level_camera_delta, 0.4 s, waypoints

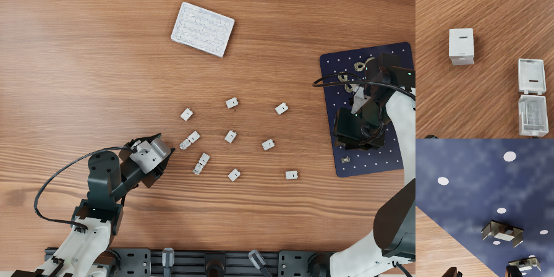R 306 860 -12, -13 90 -43, 95 -1 -30, 24. L -109 853 -15, 60 57 55, 68 -1 -73, 34. Camera 894, -1 100 0, 100 1 0

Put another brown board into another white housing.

R502493511504401500501 L500500500500500500499
